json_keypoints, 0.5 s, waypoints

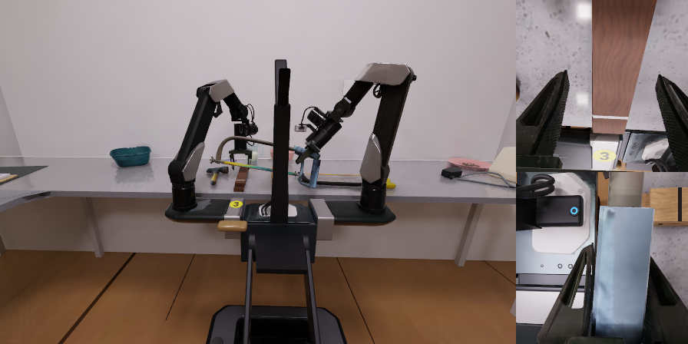R 107 -88 148, -7 67 -73, 99 -2 -12, 25. L 276 156 69, -8 -1 -100, 4 -100 1, 64. Camera -787 40 389, 95 3 -31, 4 -100 0
{"right": {"points": [115.4, -168.7, 236.1, 84.6, -87.3, 150.5, 128.9, -88.2, 145.4]}, "left": {"points": [285.2, 157.8, 188.7, 277.2, 114.6, 69.5, 274.2, 198.1, 68.7]}}

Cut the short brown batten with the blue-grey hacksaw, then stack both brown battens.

{"right": {"points": [158.4, -82.4, 227.9, 124.4, -6.1, 141.1, 143.4, -7.3, 134.9]}, "left": {"points": [274.3, 184.1, 267.8, 287.1, 125.2, 155.4, 263.6, 207.4, 142.8]}}
